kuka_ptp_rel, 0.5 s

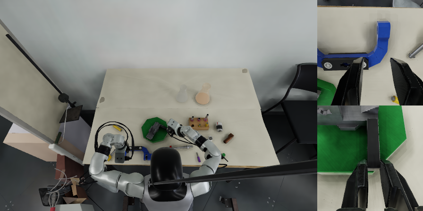R joints -62 -46 56 13 51 33 25, 359 -29 31, 40 65 -65, 85 -52 0, 14. L joints -58 84 -48 1 5 -78 -78, 210 234 75, -1 4 -100, 5 100 4, 31. Camera -96 17 1053, 53 1 -85, -3 -100 -3

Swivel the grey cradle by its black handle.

R: PTP_REL {A1 -3.96, A2 3.27, A3 2.46, A4 12.33, A5 -4.53, A6 -7.52, A7 11.82}
R: GRIP(0.0)
L: GRIP(32.7)
